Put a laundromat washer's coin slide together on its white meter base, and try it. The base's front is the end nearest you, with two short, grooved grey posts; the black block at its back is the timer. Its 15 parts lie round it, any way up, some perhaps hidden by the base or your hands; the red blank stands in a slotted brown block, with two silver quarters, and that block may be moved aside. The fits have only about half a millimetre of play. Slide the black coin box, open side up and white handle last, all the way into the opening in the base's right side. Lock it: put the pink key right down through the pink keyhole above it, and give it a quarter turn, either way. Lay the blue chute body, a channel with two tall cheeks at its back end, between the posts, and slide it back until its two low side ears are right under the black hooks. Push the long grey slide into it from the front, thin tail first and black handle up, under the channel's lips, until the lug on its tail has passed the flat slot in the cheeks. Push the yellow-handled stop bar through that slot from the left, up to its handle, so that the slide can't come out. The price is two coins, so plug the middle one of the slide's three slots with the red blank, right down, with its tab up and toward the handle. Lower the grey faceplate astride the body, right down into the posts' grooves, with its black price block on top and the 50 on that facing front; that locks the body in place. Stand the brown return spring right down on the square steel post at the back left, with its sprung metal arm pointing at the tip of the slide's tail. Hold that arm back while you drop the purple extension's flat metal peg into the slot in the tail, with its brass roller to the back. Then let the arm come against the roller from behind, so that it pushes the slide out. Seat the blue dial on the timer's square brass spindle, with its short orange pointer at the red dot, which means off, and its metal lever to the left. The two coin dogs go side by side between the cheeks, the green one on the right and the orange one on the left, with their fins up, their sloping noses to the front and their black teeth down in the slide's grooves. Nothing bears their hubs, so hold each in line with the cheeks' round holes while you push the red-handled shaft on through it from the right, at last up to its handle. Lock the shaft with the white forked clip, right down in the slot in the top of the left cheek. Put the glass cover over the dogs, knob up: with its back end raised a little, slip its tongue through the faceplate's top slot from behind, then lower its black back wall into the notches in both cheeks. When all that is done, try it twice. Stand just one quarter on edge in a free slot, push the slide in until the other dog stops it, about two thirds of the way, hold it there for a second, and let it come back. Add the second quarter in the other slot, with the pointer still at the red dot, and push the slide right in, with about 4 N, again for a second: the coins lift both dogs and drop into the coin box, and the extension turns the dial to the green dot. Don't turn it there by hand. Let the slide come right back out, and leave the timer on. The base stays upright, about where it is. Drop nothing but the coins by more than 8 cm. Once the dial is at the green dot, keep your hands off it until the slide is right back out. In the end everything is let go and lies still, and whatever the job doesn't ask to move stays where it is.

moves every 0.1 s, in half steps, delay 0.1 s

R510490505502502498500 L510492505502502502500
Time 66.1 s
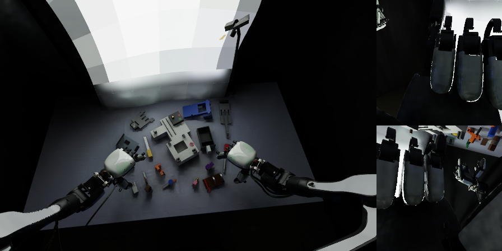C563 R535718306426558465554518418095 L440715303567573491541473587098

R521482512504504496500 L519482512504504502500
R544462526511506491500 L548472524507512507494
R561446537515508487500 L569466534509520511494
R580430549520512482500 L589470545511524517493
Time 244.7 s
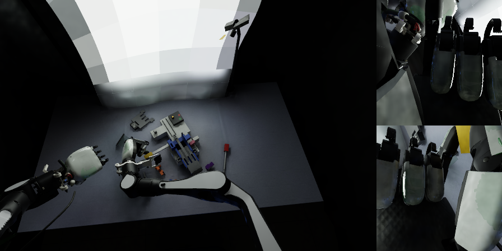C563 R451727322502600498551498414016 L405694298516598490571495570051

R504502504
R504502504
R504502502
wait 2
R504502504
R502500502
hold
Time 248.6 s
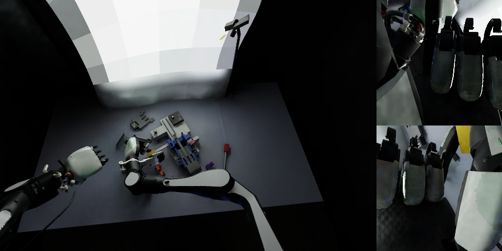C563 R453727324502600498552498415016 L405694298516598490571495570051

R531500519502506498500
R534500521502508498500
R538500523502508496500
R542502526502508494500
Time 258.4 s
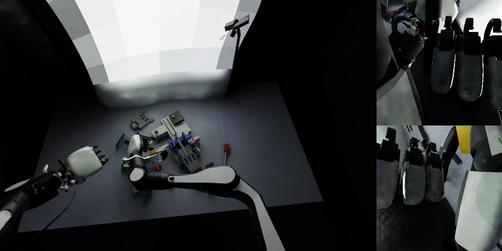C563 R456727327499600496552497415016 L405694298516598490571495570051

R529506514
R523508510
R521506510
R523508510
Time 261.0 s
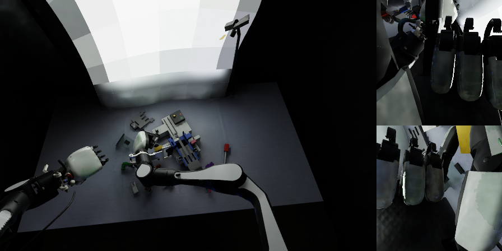C563 R461726330499600497552498415016 L405694298516598490571495570052

R490500495
R488498497500504500500
R486498499502504498500
R488498499
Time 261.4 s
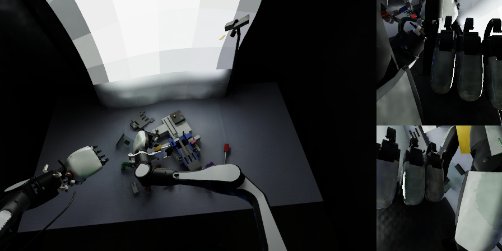C563 R461727331501600497550498413016 L405694298516598490571495570052

R488498497
R488498495
R488498495
R488498495
R488498495
R488498495
R488498495
R490498497
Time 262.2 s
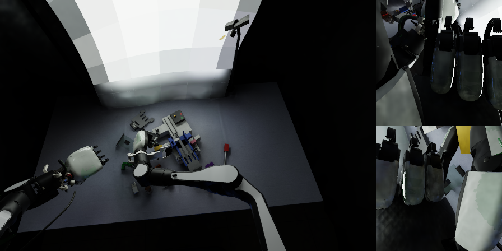C563 R461727331502600498548498413016 L405694298516598490571495570052

R490500495
R492500495
R492500495
R492500495
R494502496
R494502496
R494500498
R494500498
R494500498
R494502498
R496502498
R496502498
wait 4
R498500502498502500500
R500500504
R500502506
R501502506
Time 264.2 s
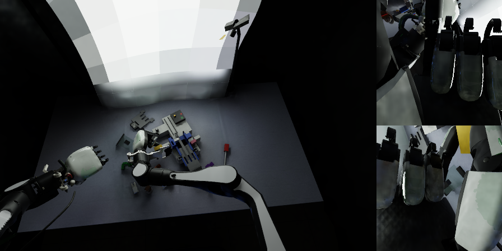C563 R461727331502600498547497412016 L405694298516598490571495570052

R505500506
R508498505
R508498505
R508496503
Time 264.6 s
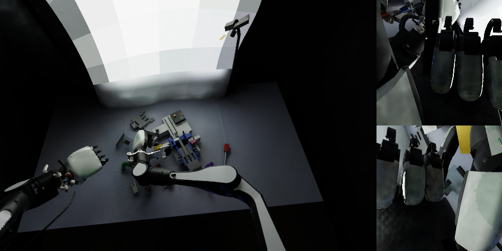C563 R461726331502600498548497412016 L405694298516598490571495570052

R512502501
R512506499
R512508501
R512508505498502498500
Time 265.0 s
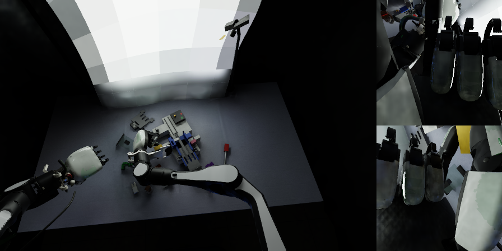C563 R461726331501600498548498412016 L405694298516598490571495570052

R508508503
R506508502
R506506504
R505504506
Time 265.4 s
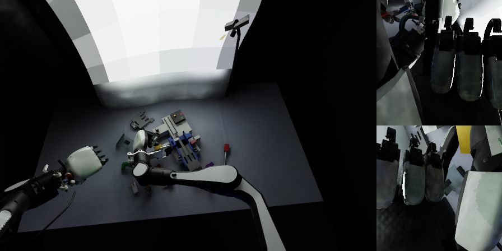C563 R461727331502600498548497412016 L405694298516598490571495570052

R507500507
R509496507
R509496507
R509498507
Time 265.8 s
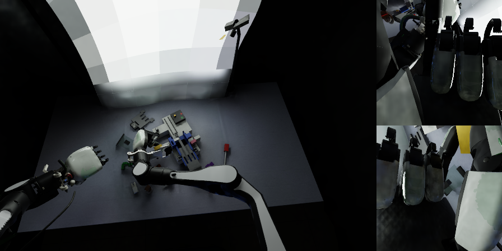C563 R461726331502600497548497412016 L405694298516598490571495570052

R510500505
R512500505
R512500505
R509500507
R509500507
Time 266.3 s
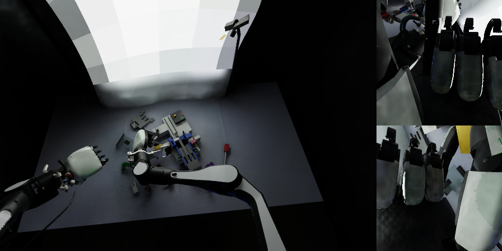C563 R461726331501600497548496412016 L405694298516598490571495570052

R509500507
R507500507
R508498505
R506500504
R506500504
R506500504
R504500504
R504500504
R504500504
R504500502
R504500502
R504500502
R504500502
R504500502
hold
R504498502
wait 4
R502500500502500500519
